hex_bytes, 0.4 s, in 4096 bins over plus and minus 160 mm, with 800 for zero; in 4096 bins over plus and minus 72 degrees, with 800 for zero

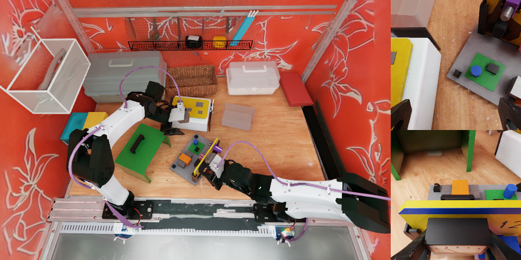R 23 742 265, -75 43 50, 56 0 83, 46. L -70 702 440, 67 74 6, -5 13 -99, 75. Camera 845, -2 86 51, 100 2 0

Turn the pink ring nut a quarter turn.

800800800800800800FF68C7AF0A3C6B48EE9B32E4
